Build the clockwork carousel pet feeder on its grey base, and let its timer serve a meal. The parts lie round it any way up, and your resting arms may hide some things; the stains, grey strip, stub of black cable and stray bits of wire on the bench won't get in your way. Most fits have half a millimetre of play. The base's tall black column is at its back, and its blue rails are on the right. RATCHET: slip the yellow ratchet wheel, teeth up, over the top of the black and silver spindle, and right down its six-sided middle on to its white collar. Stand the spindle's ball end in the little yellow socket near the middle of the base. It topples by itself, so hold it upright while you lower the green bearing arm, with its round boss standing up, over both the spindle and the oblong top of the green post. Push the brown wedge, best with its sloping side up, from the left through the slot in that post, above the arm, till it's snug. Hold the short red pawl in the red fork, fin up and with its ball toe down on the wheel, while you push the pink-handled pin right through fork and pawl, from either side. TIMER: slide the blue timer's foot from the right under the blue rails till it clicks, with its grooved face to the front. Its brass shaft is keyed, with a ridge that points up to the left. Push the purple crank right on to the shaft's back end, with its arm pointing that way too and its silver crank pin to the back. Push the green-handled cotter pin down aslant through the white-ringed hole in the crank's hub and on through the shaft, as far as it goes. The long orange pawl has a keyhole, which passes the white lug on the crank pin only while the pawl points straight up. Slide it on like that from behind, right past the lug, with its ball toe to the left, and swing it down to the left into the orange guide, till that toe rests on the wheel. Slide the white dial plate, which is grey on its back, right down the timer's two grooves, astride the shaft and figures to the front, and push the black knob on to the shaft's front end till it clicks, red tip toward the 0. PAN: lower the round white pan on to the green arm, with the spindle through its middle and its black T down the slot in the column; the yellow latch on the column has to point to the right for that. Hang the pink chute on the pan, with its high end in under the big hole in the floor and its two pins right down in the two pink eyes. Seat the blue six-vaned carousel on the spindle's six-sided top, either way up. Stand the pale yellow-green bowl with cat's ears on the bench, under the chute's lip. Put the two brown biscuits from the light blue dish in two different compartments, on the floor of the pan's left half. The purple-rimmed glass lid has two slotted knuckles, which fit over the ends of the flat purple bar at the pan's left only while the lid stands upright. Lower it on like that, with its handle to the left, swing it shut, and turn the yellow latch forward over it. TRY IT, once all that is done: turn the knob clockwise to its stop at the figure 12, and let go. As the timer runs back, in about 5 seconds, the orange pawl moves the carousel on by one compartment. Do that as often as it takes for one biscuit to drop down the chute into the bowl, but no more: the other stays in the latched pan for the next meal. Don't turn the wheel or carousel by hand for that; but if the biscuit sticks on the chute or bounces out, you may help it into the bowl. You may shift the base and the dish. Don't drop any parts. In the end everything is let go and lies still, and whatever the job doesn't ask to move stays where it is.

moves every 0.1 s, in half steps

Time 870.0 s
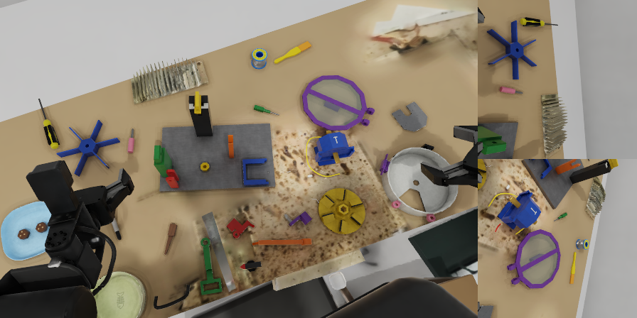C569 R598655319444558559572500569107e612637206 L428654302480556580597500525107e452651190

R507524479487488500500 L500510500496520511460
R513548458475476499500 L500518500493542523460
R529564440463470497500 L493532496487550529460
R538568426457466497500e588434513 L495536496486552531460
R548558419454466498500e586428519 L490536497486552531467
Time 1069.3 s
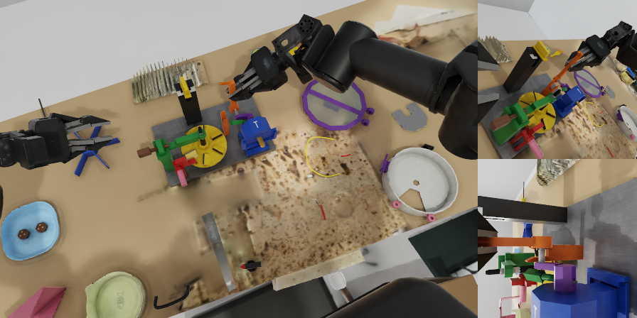C569 R495665355421553469537500407010e587605307 L432649324573552545508558419025e416618224

hold
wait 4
R504500495499502502490
R507500490
R509500484497502503490
R507498483
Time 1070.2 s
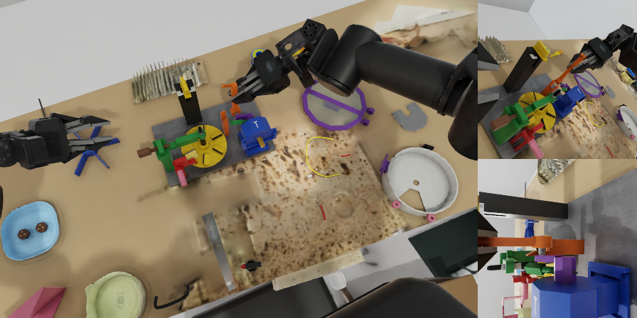C569 R496665353420552470535500406010e591605307 L432649324573552545508558419025e416618224

R507500485
R504502487
R504504489
R500504492
R500504494
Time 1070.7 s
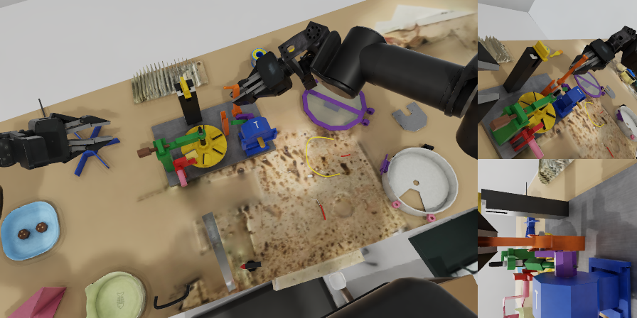C569 R497665351419551470535500406010e593605306 L432649324573552545508558419025e416618224

R500504494
R500504494
R500504494
R500504494
R502502494
R501502496
R501502496
R501502498
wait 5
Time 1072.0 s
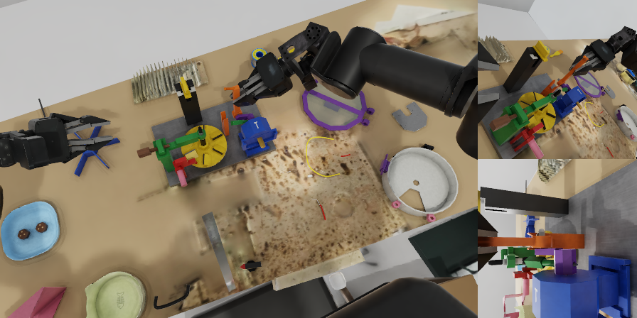C569 R497665351420551469535499406010e593605306 L432649324573552545508558419025e416618224

hold
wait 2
R500500500499502504490
R501498498
R503498497497502503490
R503496497496502505490
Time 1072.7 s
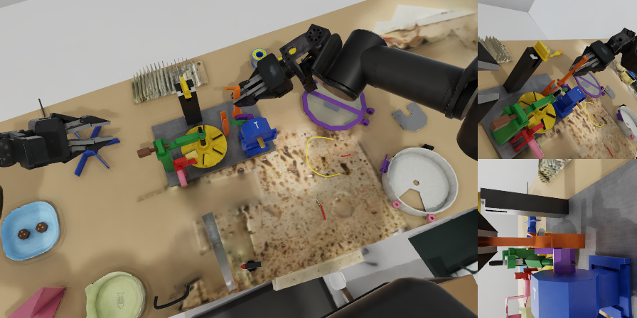C569 R498665351418549470533499406010e594605306 L432649324573552545508558419025e416618224

R501496496
R501498496
hold
hold
hold
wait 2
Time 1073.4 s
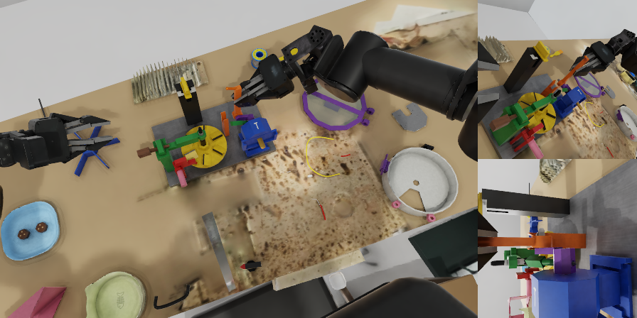C569 R498665351417548470533499406010e594605306 L432649324573552545508558419025e416618224

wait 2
R491500495502500492508
R482500490507500485500
R478500489507498483500
R478500491507498483500
R475504492508498482500
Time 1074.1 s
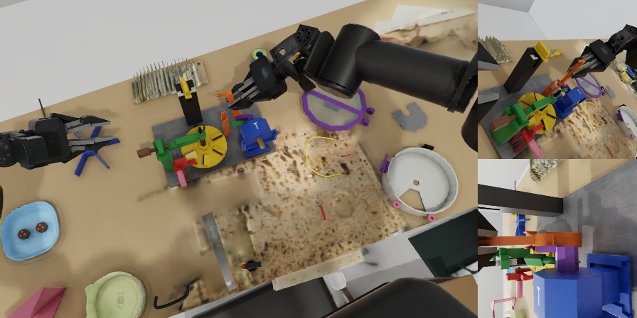C569 R494666349425560473533499405012e593602307 L432649324573552545508558419025e416618224

R474504490508498482500
R474506490507500483500
R476508490507498483500
R478510491507498483500
R477512493507500483500
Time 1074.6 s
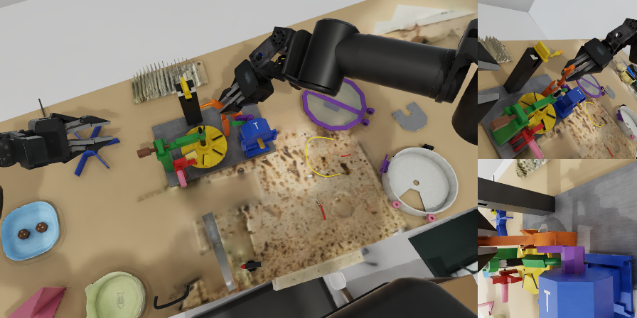C569 R489669347435573477533499405012e588598310 L432649324573552545508558419025e416618224

R479514493508498482500
R482514492508498482500
R483514495507500483500
R485516495507500483500
R485520495508500482500
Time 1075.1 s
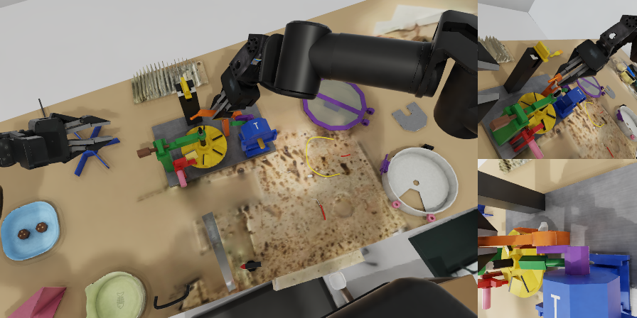C569 R485673345448583481533500406012e579596311 L432649324573552545508558419025e416618224

R487520496508500482508
R490520499508500482500
R491520501508500482500
R494520500507500483500
R496522501507500483500
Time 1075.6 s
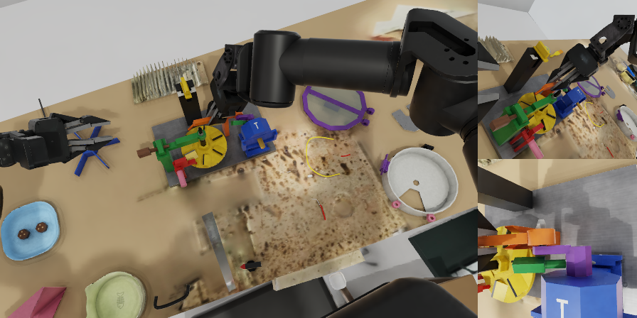C569 R483678344462591487533500406012e569594311 L432649324573552545508558419025e416618224

R496524501508500482500
R498524499508500482500
R501524498506500481500
R502526501506500481500
R502516501504500489500
